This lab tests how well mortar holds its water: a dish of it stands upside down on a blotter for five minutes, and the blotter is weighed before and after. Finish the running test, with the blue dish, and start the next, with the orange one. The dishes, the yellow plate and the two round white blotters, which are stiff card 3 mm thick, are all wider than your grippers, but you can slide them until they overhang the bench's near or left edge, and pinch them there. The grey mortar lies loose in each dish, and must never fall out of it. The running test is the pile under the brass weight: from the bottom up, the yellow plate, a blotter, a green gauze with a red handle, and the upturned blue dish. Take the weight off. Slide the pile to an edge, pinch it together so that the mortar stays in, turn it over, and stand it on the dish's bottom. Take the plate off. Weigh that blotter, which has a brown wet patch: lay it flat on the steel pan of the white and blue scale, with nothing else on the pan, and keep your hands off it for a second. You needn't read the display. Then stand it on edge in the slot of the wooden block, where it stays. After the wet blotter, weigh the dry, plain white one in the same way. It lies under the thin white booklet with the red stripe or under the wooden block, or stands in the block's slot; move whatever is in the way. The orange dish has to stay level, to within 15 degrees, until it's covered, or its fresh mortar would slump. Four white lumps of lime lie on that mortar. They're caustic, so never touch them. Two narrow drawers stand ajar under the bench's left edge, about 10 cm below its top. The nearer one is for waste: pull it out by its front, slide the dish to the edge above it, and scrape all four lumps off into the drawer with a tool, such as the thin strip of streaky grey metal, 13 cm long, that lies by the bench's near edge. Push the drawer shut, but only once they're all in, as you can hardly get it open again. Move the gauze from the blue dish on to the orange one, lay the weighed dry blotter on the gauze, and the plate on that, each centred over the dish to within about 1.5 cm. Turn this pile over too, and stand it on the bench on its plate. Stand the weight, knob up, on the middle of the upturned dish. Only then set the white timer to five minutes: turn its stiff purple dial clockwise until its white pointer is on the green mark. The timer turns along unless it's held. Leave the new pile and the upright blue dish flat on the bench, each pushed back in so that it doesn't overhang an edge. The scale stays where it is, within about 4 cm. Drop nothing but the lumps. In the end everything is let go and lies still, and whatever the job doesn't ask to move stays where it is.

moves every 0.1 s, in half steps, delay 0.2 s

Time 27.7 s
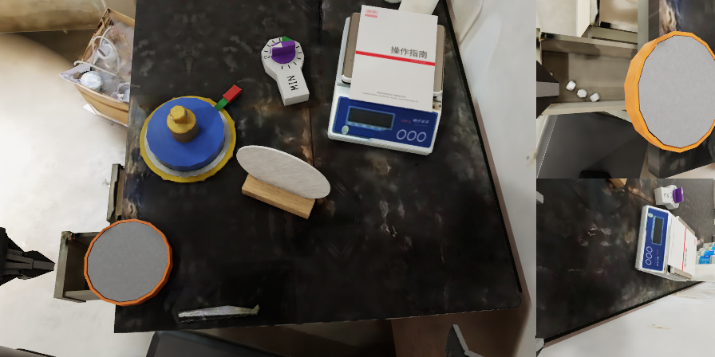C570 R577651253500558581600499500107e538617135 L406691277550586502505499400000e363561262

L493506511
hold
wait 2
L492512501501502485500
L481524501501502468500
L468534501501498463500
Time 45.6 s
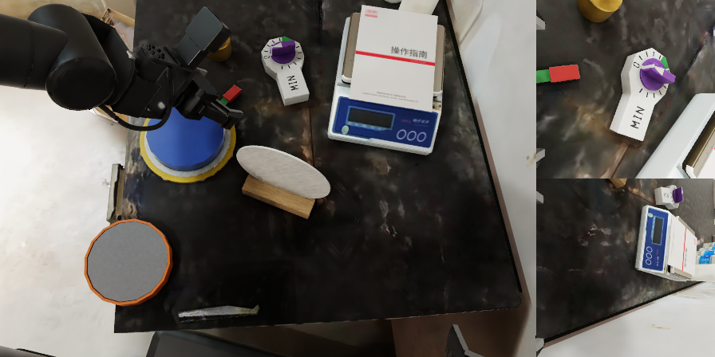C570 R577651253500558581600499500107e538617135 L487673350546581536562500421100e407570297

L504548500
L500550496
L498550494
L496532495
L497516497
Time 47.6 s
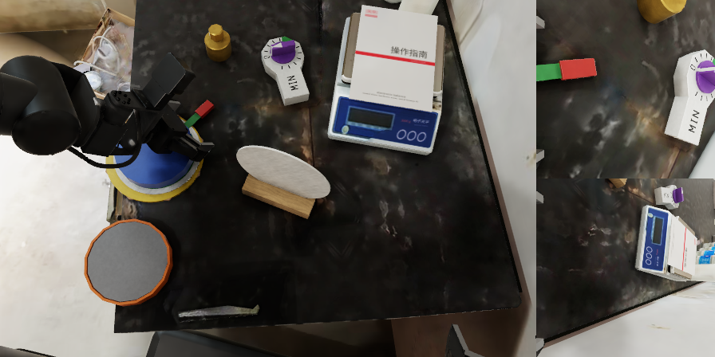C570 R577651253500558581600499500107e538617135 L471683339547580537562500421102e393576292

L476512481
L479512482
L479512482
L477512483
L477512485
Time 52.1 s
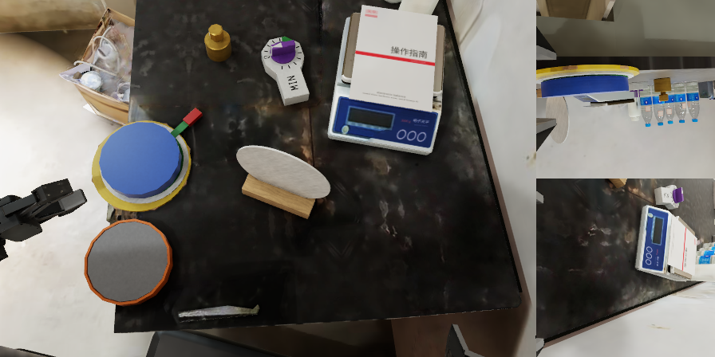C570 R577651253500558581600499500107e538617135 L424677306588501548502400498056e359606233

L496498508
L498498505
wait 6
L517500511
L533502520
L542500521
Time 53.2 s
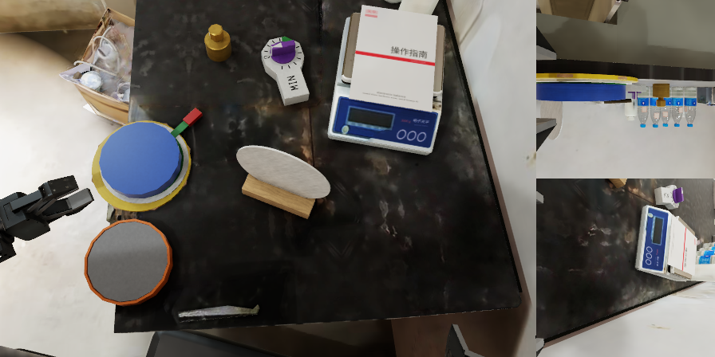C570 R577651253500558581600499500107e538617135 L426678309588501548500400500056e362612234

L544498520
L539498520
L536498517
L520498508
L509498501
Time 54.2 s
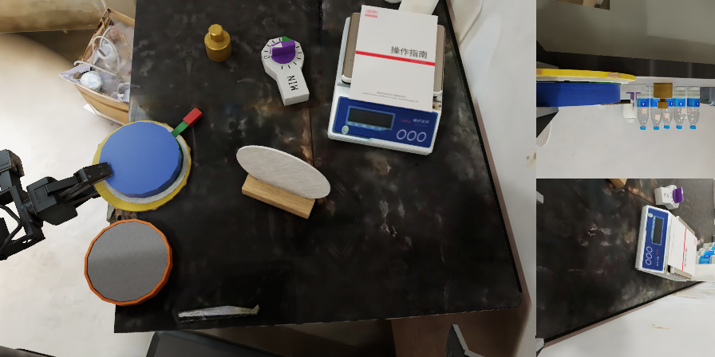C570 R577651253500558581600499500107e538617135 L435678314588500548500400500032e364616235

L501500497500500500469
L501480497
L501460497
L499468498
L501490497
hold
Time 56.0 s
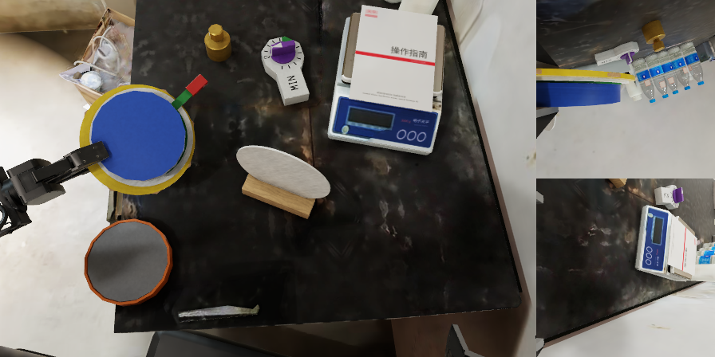C570 R577651253500558581600499500107e538617135 L441653314588501547523411460032e356600231

L502496499561498531490
L499498503561500531490
L500498504561500533490e518542474
L498496505563498532490e522544473
L496492508563498532490
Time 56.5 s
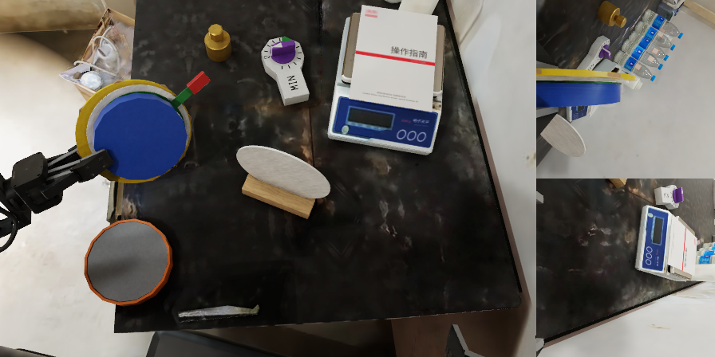C570 R577651253500558581600499500107e538617135 L442653314588502547544464418032e360609225

L498494507563498532490
L500496504563498532490
L498496505562498530490
L496494506563500532490
L495490508563498532490
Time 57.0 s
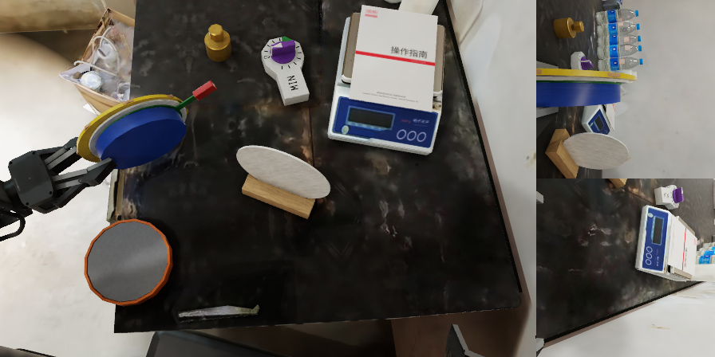C570 R577651253500558581600499500107e538617135 L442653313588502548546521414032e365617222

L497490510563498532490e532540488
L497490510562498530490e536544489
L493488511564498530490
L493486509565498531490
L493486511565498531490
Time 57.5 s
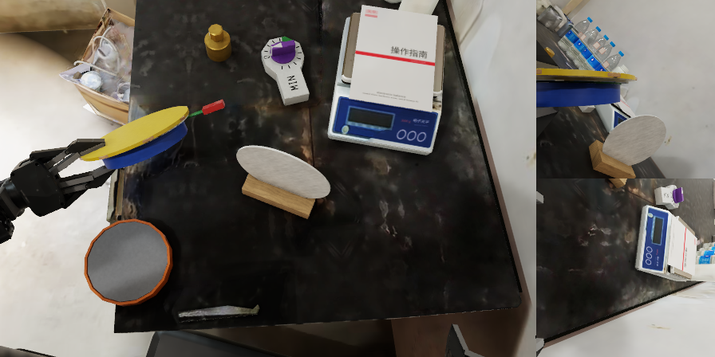C570 R577651253500558581600499500107e538617135 L442654313588502548527581447032e374628219

L495486510564498530490
L495484510564498530490
L495482508564498530490
L486508507538500516490
L477538508511502502490
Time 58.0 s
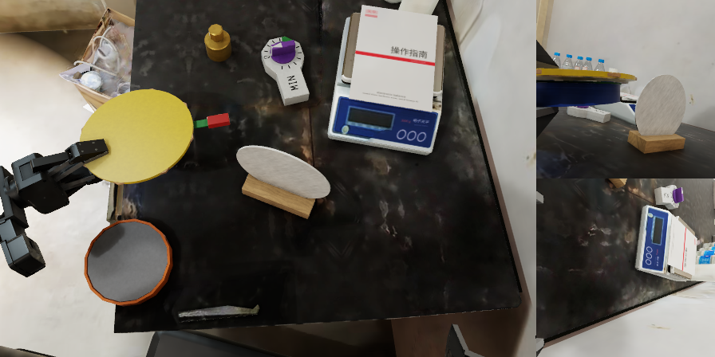C570 R577651253500558581600499500107e538617135 L442654314587502549501600495032e381634219

L477556506
L481554505502504499490
L484550504
L487542505
L491530503
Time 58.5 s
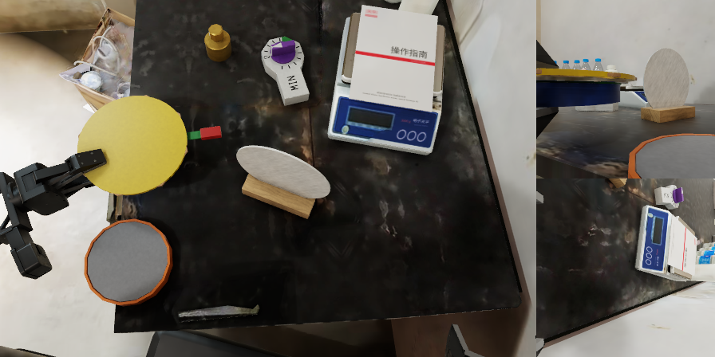C570 R577651253500558581600499500107e538617135 L436668315589501547499600500032e383636223

L495524504
L500520504
L501516502
L501508502
L499506503
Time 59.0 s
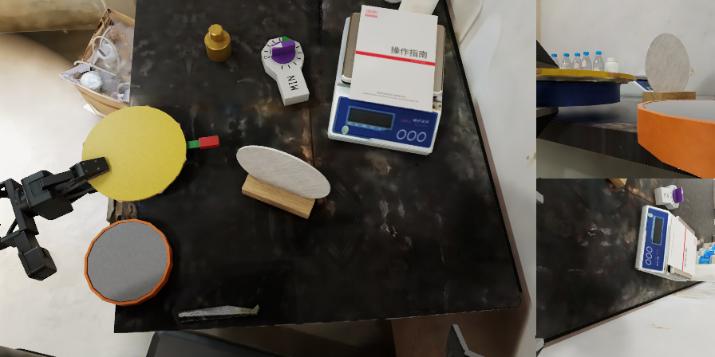C570 R577651253500558581600499500107e538617135 L435675315589501547499600500032e383636226

L499506503
L501508502
L501508502
L499508503e494496513
L499504503
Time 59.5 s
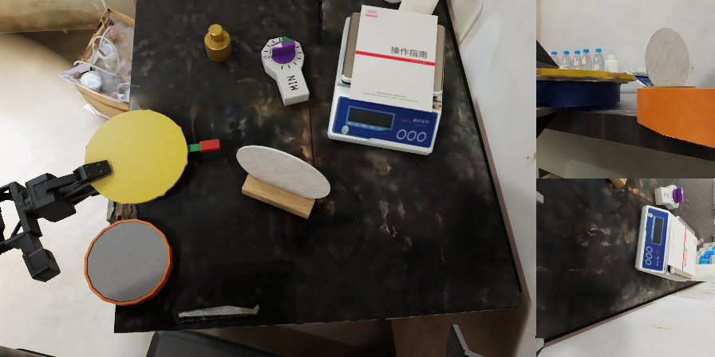C570 R577651253500558581600499500107e538617135 L435677315589501546499600500032e383636227

hold
hold
L501500502500502500519
L501500502500502500519
L500498500500500500517
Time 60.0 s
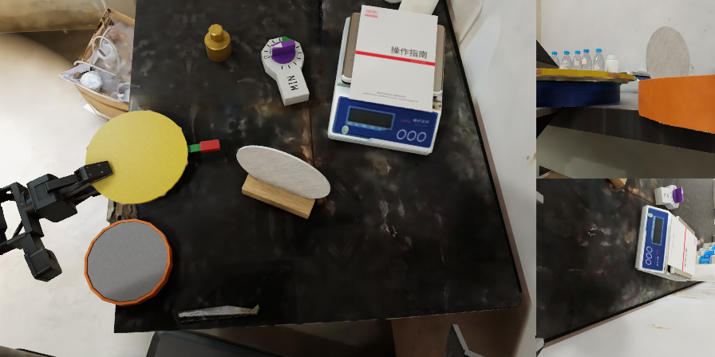C570 R577651253500558581600499500107e538617135 L435678315589500546500600500032e382636227

L499500498498500501506
hold
hold
hold
hold
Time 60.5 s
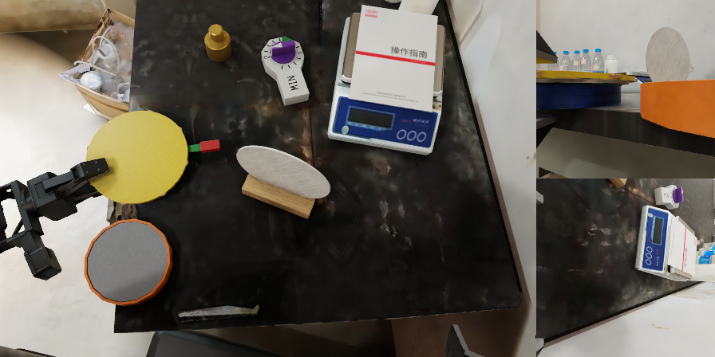C570 R577651253500558581600499500107e538617135 L435678315589501546499600500050e381634230

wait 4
L478498498500512500500
L454496496500524500500
L457486505501520502500
L477478506500514500500
L492486501500506500500
L497496503
L500500500500500500460
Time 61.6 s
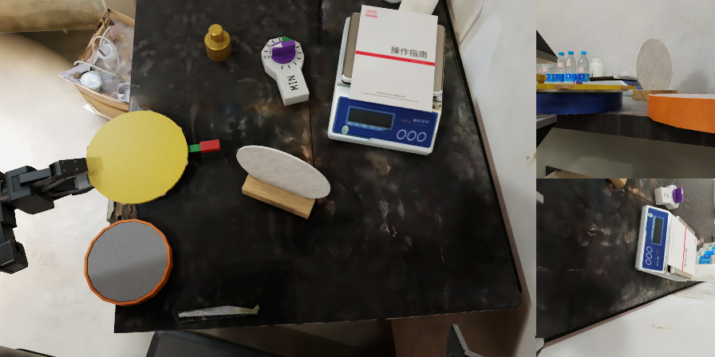C570 R577651253500558581600499500107e538617135 L427674315594501533499600500050e377629238

L500500500502500499460
L502500499502500499461
L502500499500500500480
L502500499500502500494
hold
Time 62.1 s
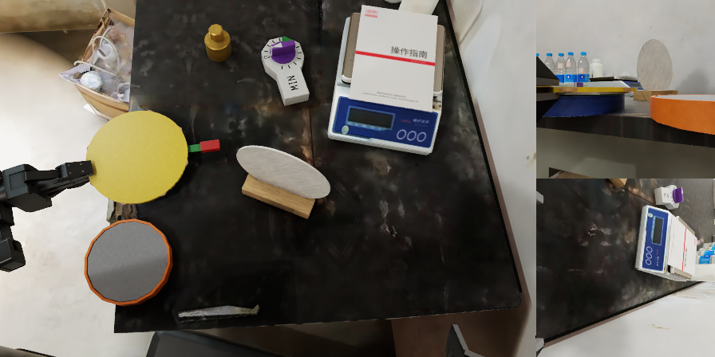C570 R577651253500558581600499500107e538617135 L427674315594500534500600500005e376629238

hold
hold
L501480502
L501460502
L498468501
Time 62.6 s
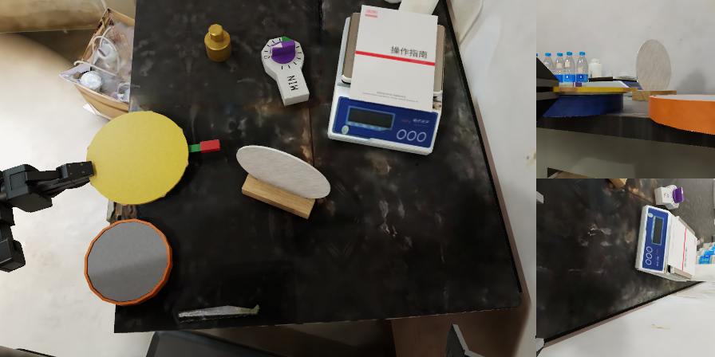C570 R577651253500558581600499500107e538617135 L428674315595501533499600500005e376629238

L497490499
hold
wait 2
L501500538500490500496
L505500577500482500496
L510492618501474497496
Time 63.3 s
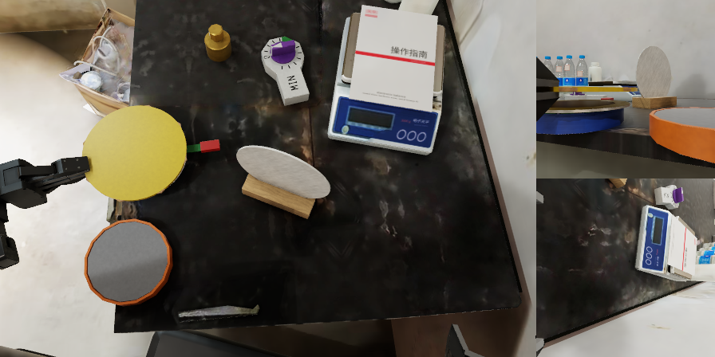C570 R577651253500558581600499500107e538617135 L427671317594502535498600500005e377629240

L510490641501470497496
L512488641503472497496e543504576
L511488633503474497496e540496575
L509504593502482499496
L508510563502488499496
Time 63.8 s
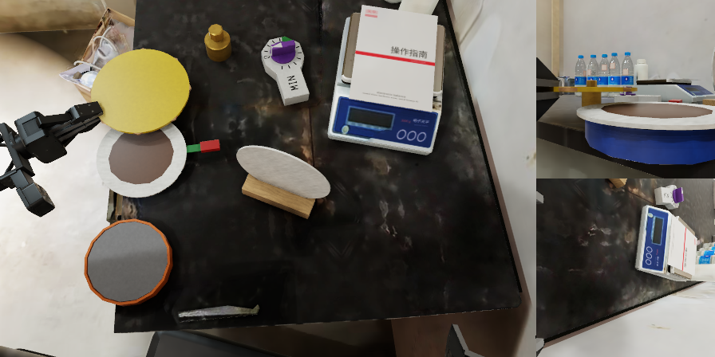C570 R577651253500558581600499500107e538617135 L429670348583501556499600500005e385631252

L505528530500494500496
L504538511
L503548503
L504544505
L504522505
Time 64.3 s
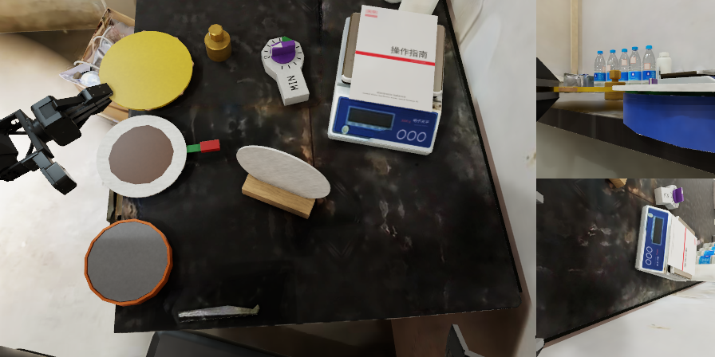C570 R577651253500558581600499500107e538617135 L429680355580500560499600500005e392630263

L506504504
L503500503500500500518
L501500502500500500518
L501498502500500500515
hold
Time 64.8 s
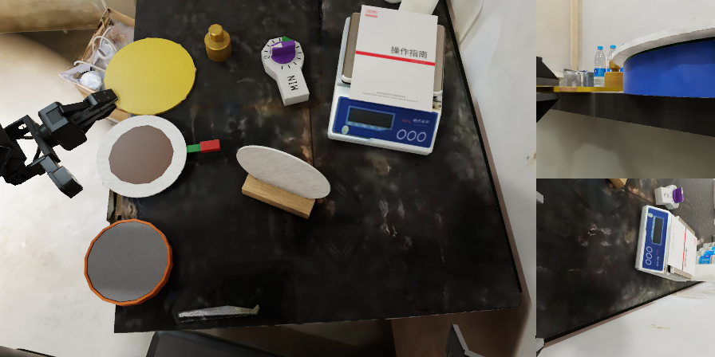C570 R577651253500558581600499500107e538617135 L430681356580501560499600500019e394628267

hold
hold
hold
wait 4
R498504501505490475460 L488502492
R497508499512480451460 L476502481
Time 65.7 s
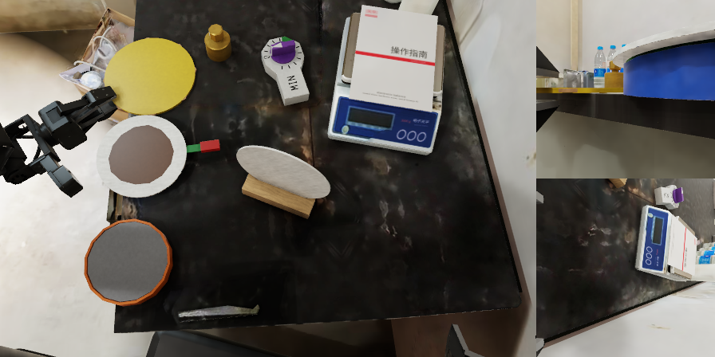C570 R578650254502557582600495501103e539613133 L430681356580500560500600500022e393628266

R484524491512472440460e535406451 L473502478
R486526490513470431460e557416464 L478502480
R481530488510466430460 L473478474
R483526489511468432463 L464452466
R489522493514468429478 L459446436503508501500
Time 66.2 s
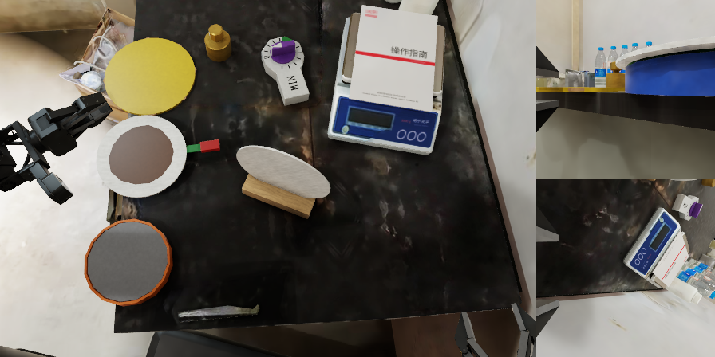C570 R577652254511542590579442518039e545602127 L425679351580500560500600500022e389628261

R492522495516468428490e543494506 L465450411500518500500
R492520495514470429500e540500509 L478476384499532503500
R490518497514470429500 L491494371501542502500
R492514520512476446500 L513522384499536503500
R492512541509482460500 L528534404497524503500
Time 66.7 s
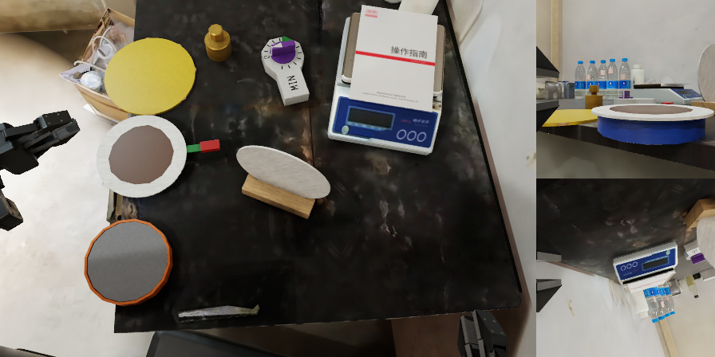C570 R574655253505522597518404520017e554602129 L418668329590499543501600502022e377627246

R490504587508488480500 L533536432496512501500
R488504622505494496500 L528534455e497504474
R484498642506496500500 L518520480e498500488
R481498644506496500500 L507510489
R481498646506494500500
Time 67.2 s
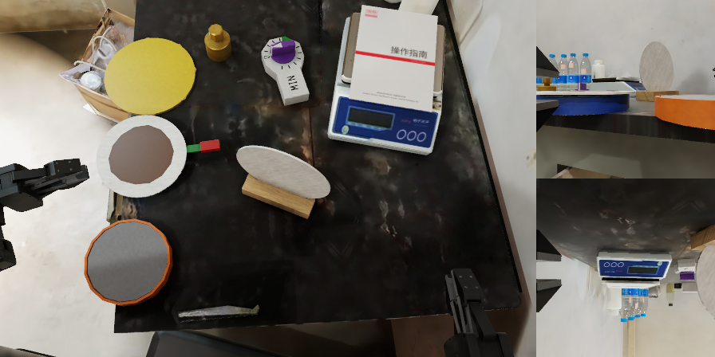C570 R571659278499518598500402518017e561619145 L424675314594500533500600500022e373625240

R483496645504494500500
R486496646
R484496647504496499500
R484496636506496500500
R486496624504496500500
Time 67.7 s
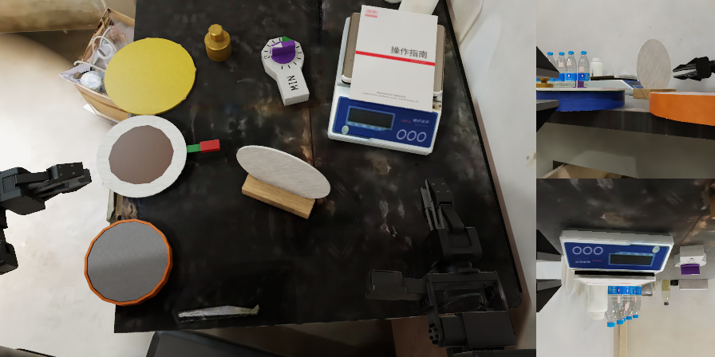C570 R568660313496516599499401516017e566637172 L424675314594501533499600500022e373625240

R487500598e508516595
R490496576
R495498538
R499498513
hold
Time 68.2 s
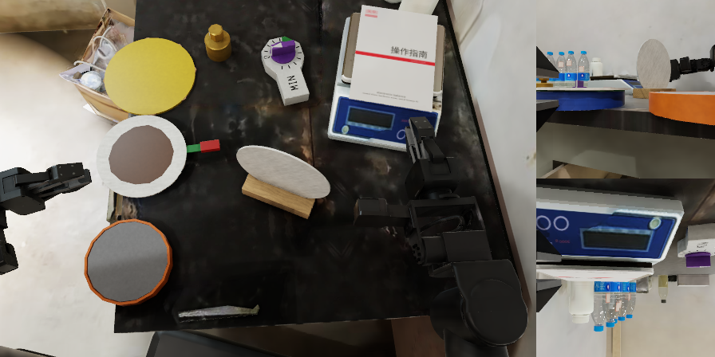C570 R565660331494514599499401514017e567642190 L424676314594501533499600500022e373625240

hold
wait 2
R500504523
R500508547
R498504552
R497500548
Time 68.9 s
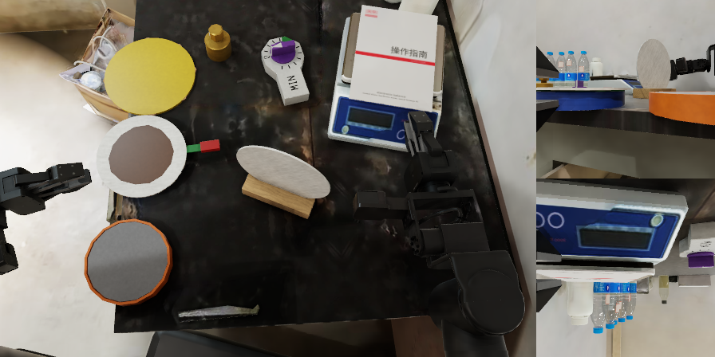C570 R566662337495515599499401515017e567642196 L424676314594501533499600500022e373625240

R498500529
R498498511
R498500501502498499483
R497498499502498499483
R500500500500500500491
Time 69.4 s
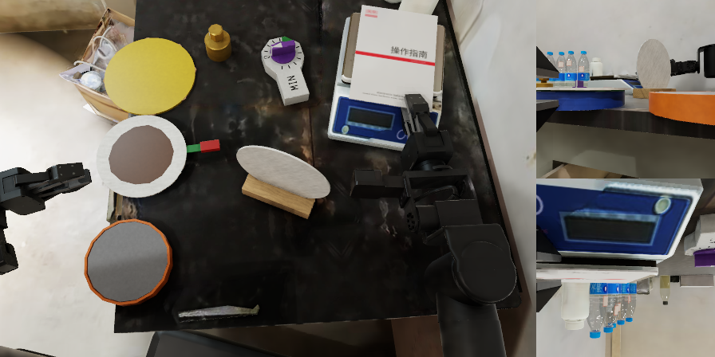C570 R565662342494514599499401514009e566643202 L424676314594501533499600500022e373625240

hold
hold
hold
R501470497
R501438497
R502426499
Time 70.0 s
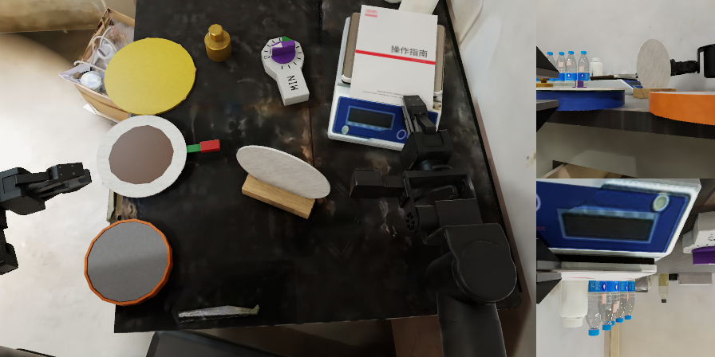C570 R565660342494515599499401515004e567642202 L424676314594501533499600500022e373625240

R502436499
R502462499
R502484499
hold
hold
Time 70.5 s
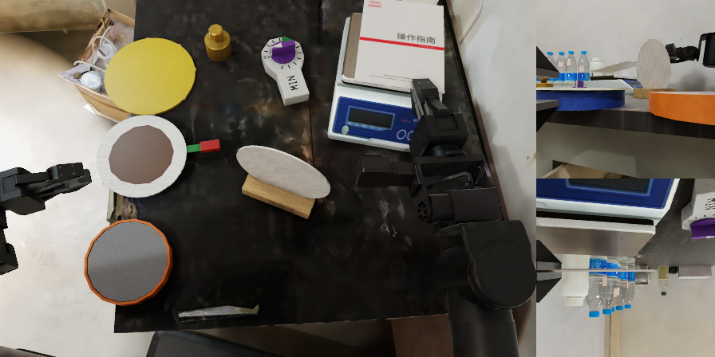C570 R565648342494514599499401514002e568642199 L424676314594501533499600500022e373625240

R500496500
R500496500
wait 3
R505498466
R509500433500498500498
R514508394500496500498
R515510375
R516514366497496499498
R514512365497494499498
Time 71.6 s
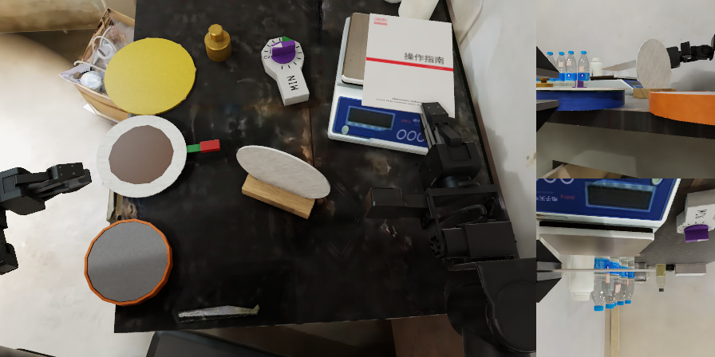C570 R568647323492513599499401513002e571638183 L424676314594501533499600500022e373625240

R516512364
R516516364497496499498
R515526367496494500498
R516534370496494500498
R514548376496496500498
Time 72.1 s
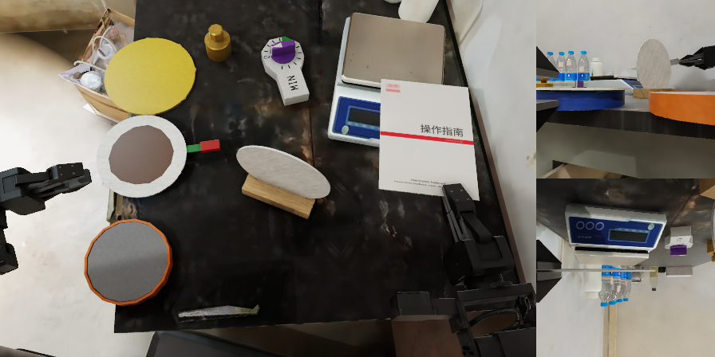C570 R572650287487512598498401512002e571622153 L424676314594501533499600500022e373625240

R512560378496496500498
R512570383496494500498e496440455
R511572387496494500498e503448467
R509570414496494500498
R507564438
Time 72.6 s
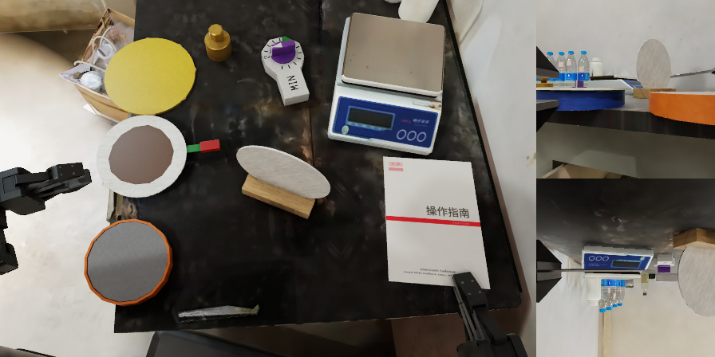C570 R574662261482512598497401512002e570610140 L424676314594501533499600500022e373625240

R502556470
R498552488
R498528501
R499510503
R500518500500500500516
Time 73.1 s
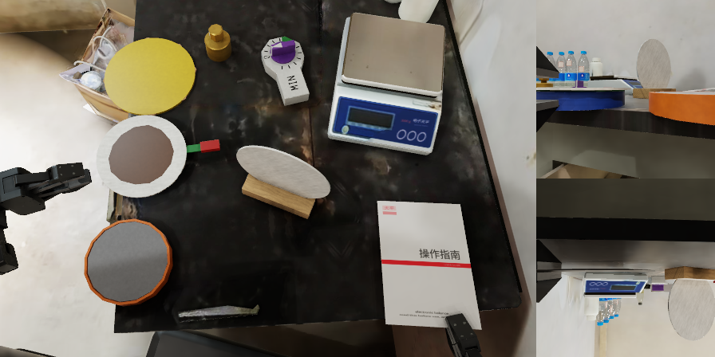C570 R575674253481514597497401513002e570610140 L424676314594501533499600500022e373625240

R500532500500500500516
R500536500498500501513
R498532501
R498520501
R498508501
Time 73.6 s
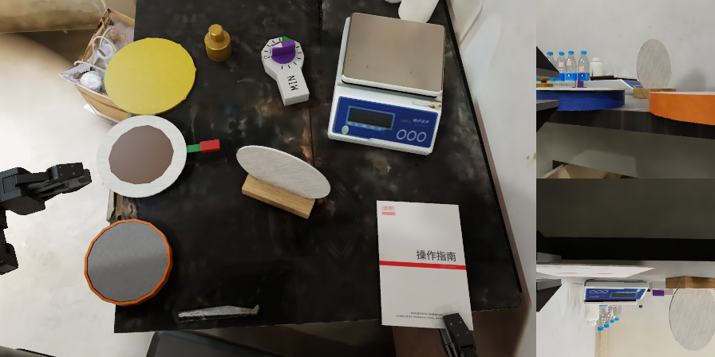C570 R575680253481514597498401514017e569613142 L424676314594501533499600500022e373625240

hold
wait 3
Re476516498
Re450532497
R507498502e439540501
R510496503e441542507
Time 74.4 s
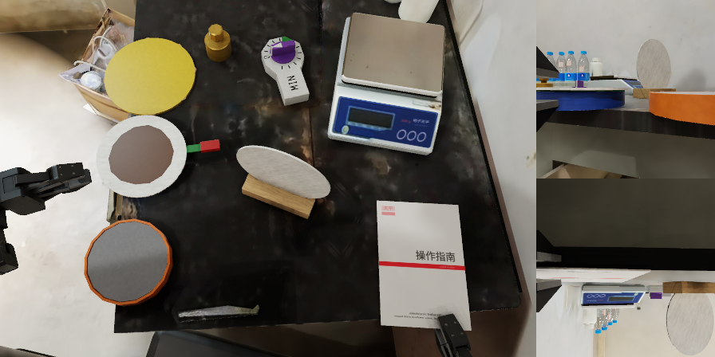C570 R573682253480514597498401514017e565617143 L424676314594501533499600500022e373625240

R510498503e440542511
R508498504e440542518
R508496504e443542523
R508496504e447540528
R510496503e449540534
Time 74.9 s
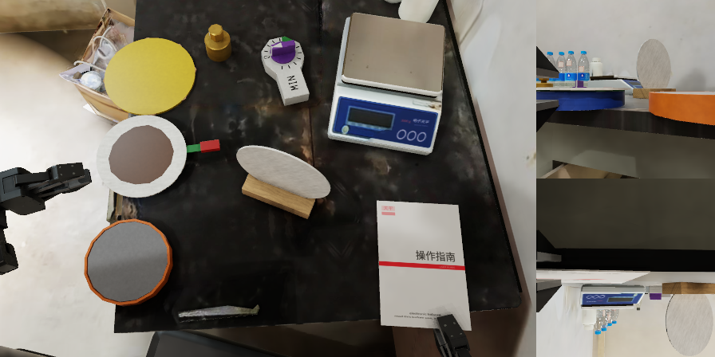C570 R574681253480514597498401514017e549628146 L424676314594501533499600500022e373625240

R510496503e451540540
R508496504e458536541
R508496504
R508496504
hold
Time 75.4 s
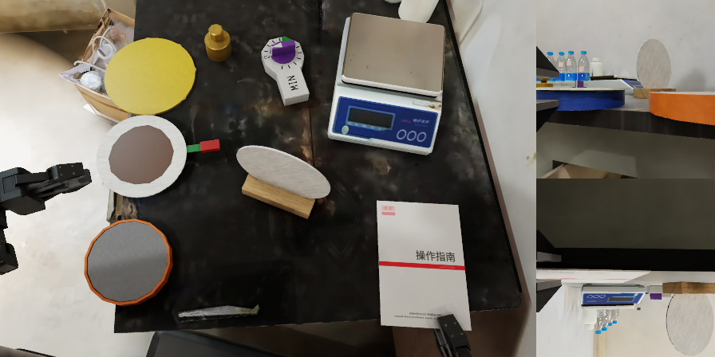C570 R574681253481514597498401514017e540635152 L424676314594501533499600500022e373625240

hold
hold
R503502473
R507502449
R508470452e517456447
R504434471e517448442
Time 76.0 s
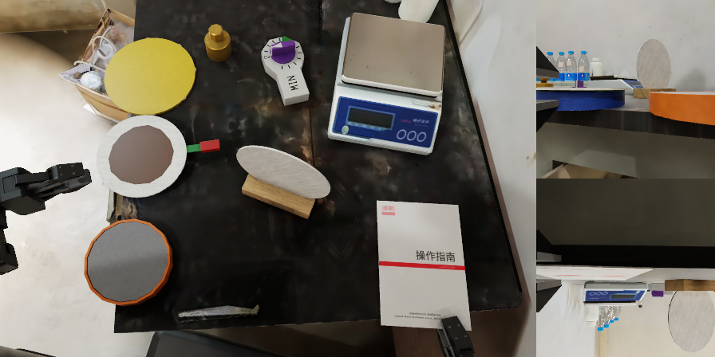C570 R576679248481513597498401513017e540632149 L424676314594501533499600500022e373625240

R491418493494496502500
R483416506489494506500
R466438534477490519508e538462471
R452468554466488530508e566462478
R434484563461486534506
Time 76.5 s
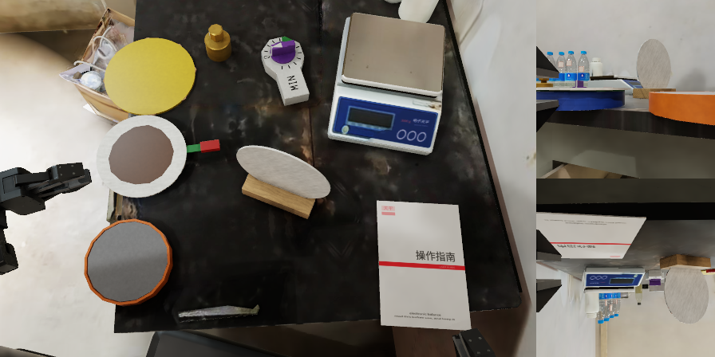C570 R573662251476523594508404526021e546624142 L424676314594501533499600500022e373625240

R434484563461486534500
R434480565462484535500
R437478566464484535500
R437476566464486535500
R438476568464486535500
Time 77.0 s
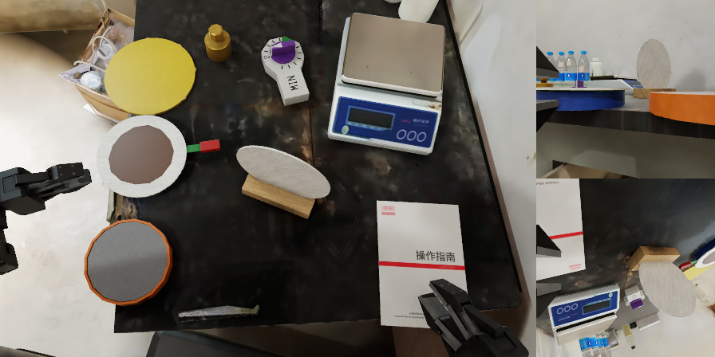C570 R559658267456544578531426560025e563623147 L424676314594501533499600500022e373625240

R436474569465486532500
R438472570465486532500
R438470570466486534500
R441470571466488534500
R444472572465488532500
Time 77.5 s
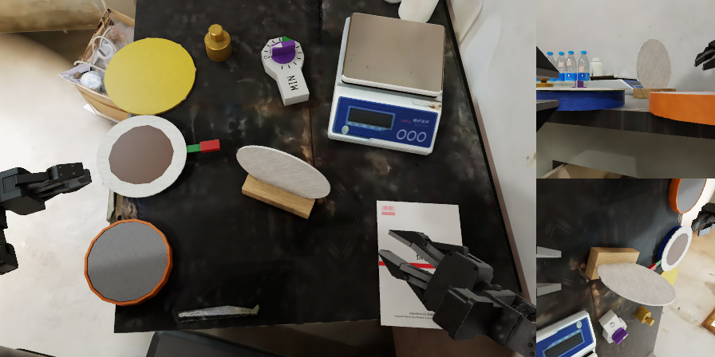C570 R544653283433550555542464584025e575629168 L424676314594501533499600500022e373625240

R444472572465486532500
R453474562470488528500
R460478553475492524500
R477488530486496514500
R492494512
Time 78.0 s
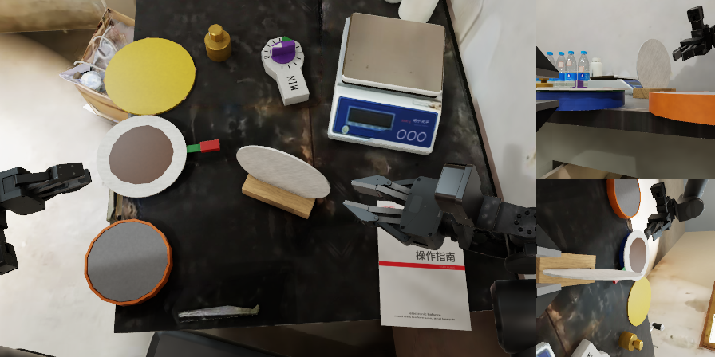C570 R533649297418544536539498592025e580635190 L424676314594501533499600500022e373625240

hold
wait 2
R481508507
R465516515
R461518516
R467516514
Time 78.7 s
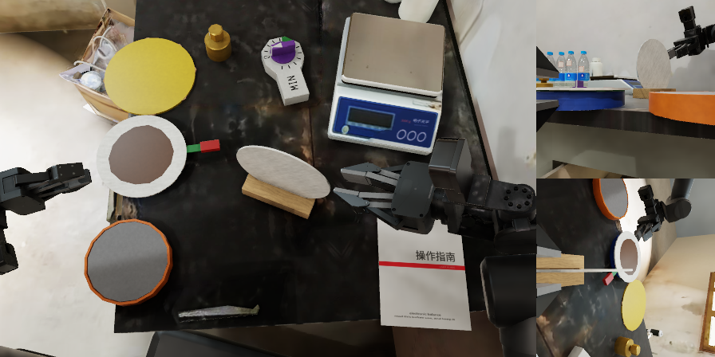C570 R529649300417543534538500592025e578636196 L424676314594501533499600500022e373625240

R482510509
R495504504
R501500502501502497475
R501500502501502497475
R500500500502500499485
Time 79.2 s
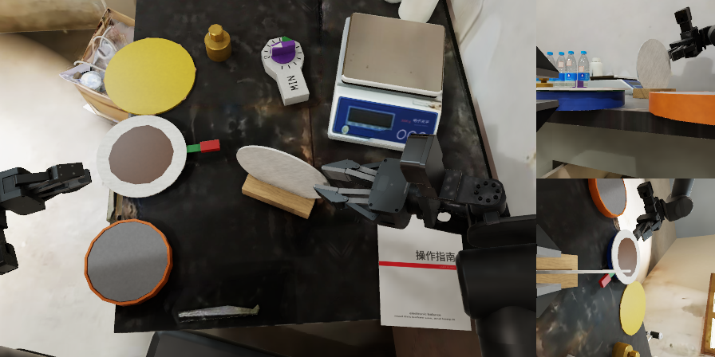C570 R524651301417543534538500592015e576638198 L424676314594501533499600500022e373625240

hold
hold
hold
R502476499
R502452499
